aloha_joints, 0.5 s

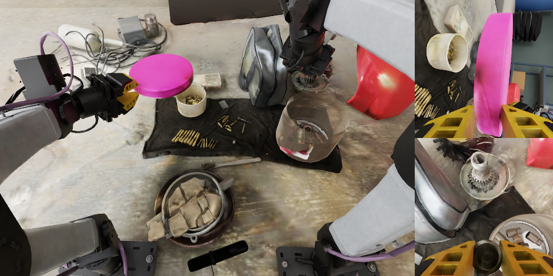R joints 14 94 87 -56 27 45, 395 -209 206, 50 -34 -79, -60 -80 -3, 21. L joints 19 68 36 0 54 -63, 333 203 188, 73 -60 -31, 24 -19 95, 23. Camera -82 3 548, 60 4 -80, 4 -100 -2
[0.334, 1.193, 0.636, -0.005, 0.947, -1.106, 0.24, 0.244, 1.637, 1.511, -0.972, 0.477, 0.784, 0.22]

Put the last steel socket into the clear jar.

[0.334, 1.193, 0.636, -0.005, 0.947, -1.106, 0.00, 0.085, 1.518, 1.285, -0.977, 0.361, 0.763, 0.00]
